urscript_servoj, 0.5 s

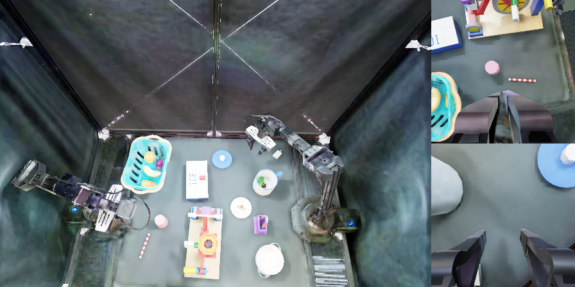R joints -57 20 0 14 80 77, 308 -202 91, -26 10 -96, 72 69 -13, 42. L joints -20 -46 23 3 90 -10, -50 297 305, -7 -39 -92, -98 19 0, 0. Camera -229 5 1247, 44 -1 -90, 2 -100 2
servoj([-0.9936, 0.3543, -0.0055, 0.2423, 1.3919, 1.3446]) # right
rq_move(79) # right
servoj([-0.3541, -0.7981, 0.3996, 0.0585, 1.5717, -0.1746]) # left
rq_move(255) # left

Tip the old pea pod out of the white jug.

servoj([-1.1794, 0.1911, 0.2038, 0.3516, 1.3979, 1.2024]) # right
rq_move(77) # right
